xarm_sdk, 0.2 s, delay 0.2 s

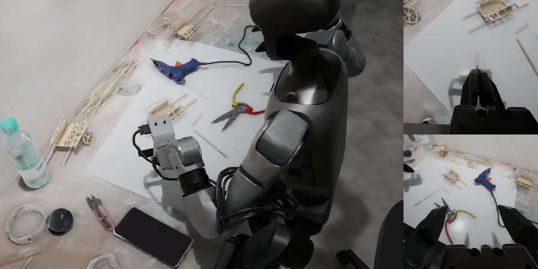R 176 -268 184, 73 36 -58, 42 -91 -3, 82. L 273 98 58, 43 -48 -76, -74 -67 1, 2. Camera -66 621 847, 27 -60 -76, -91 -42 1
right.set_servo_cartesian([176.0, -268.5, 184.0, -177.0, -54.2, 22.7])
right.set_gripper_position(850)
left.set_servo_cartesian([273.1, 97.6, 58.2, 179.3, -40.5, -47.2])
left.set_gripper_position(22)

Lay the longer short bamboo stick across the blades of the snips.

right.set_servo_cartesian([176.0, -268.4, 184.1, -177.0, -54.2, 22.7])
left.set_servo_cartesian([273.7, 96.8, 60.2, 179.6, -41.0, -47.6])
left.set_gripper_position(0)
